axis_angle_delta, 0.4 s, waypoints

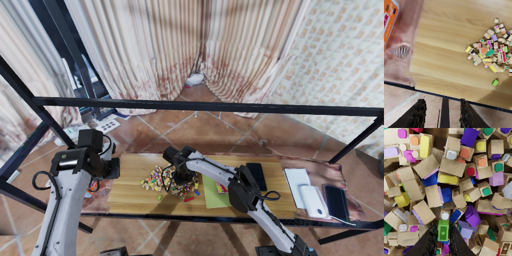R 324 77 30, 4 4 -100, 43 -90 -2, 13. L 275 340 250, 36 4 -93, 12 -99 0, 31. Camera -48 63 843, 67 -5 -74, -6 -100 1

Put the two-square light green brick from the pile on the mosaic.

right rotation: -0.29 0.83 -0.48 0.6; gripper: 0.6
left position: 0.0 -0.1 0.1; rotation: -0.41 0.88 0.24 0.5; gripper: 3.0
